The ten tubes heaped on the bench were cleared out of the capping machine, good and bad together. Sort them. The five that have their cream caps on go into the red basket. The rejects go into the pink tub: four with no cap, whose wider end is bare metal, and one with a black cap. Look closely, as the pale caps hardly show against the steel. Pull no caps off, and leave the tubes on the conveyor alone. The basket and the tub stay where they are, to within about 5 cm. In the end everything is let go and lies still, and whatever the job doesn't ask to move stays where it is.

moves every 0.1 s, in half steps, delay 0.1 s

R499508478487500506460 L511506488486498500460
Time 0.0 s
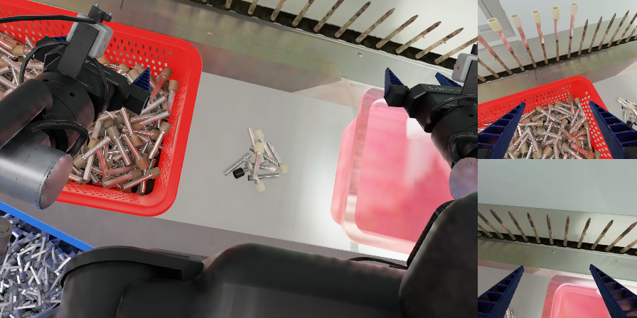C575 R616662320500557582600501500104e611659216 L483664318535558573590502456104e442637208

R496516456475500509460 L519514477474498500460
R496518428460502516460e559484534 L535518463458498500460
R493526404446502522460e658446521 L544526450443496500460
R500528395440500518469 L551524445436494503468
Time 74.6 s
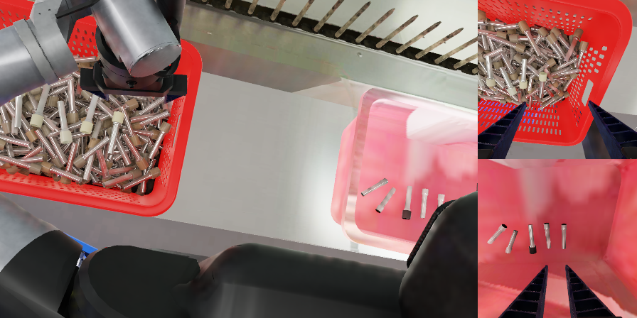C575 R672702261501600499598499479029e669596213 L490686304500600500600500502100e439609269

R379450529e499500506
R375456527502496502540e498518514
R375456527502496502540
R381456527502496500540
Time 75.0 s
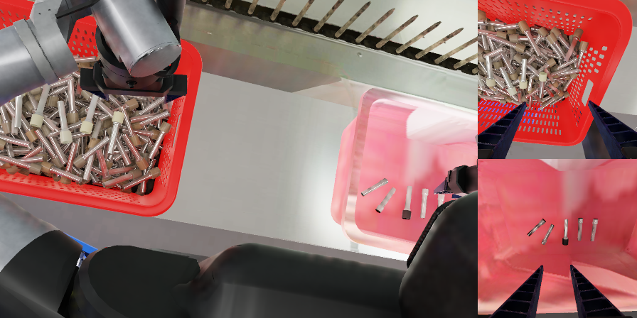C575 R647692266501600499598499479063e668597216 L490686304500600500600500502100e439609269

R385458528502496500537
R412468520502496500524
R436476517502498502509
R469488508
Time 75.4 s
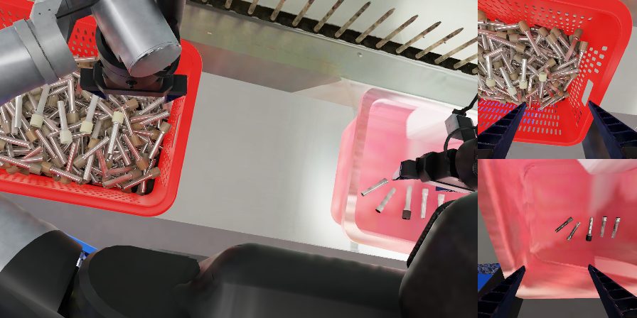C575 R629686270501600500598499480099e667602223 L490686304500600500600500502100e439609269

R490496503
hold
hold
hold
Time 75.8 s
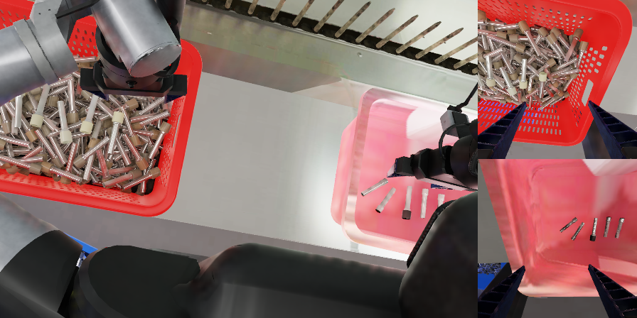C575 R626685271500600500598500480099e666603225 L490686304500600500600500502100e439609269

hold
hold
hold
hold
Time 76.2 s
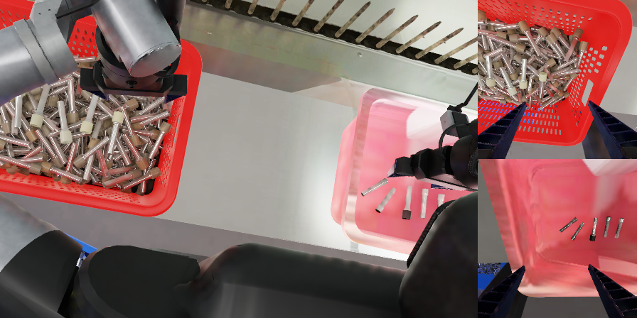C575 R626685271500600500598500481099e666603225 L490686304500600500600500502100e439609269

hold
hold
hold
hold
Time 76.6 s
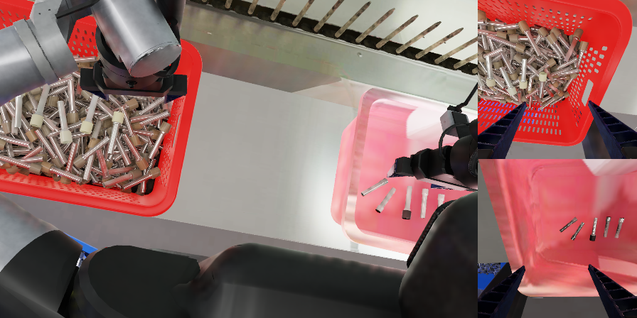C575 R626685271500600500598500481099e666603225 L490686304500600500600500502100e439609269

hold
hold
hold
hold
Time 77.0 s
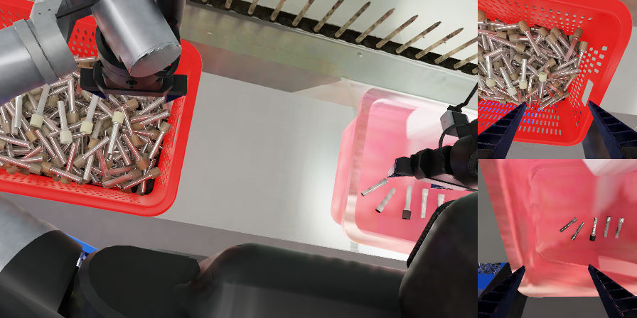C575 R626685271500600500598500481099e666603225 L490686304500600500600500502100e439609269

done
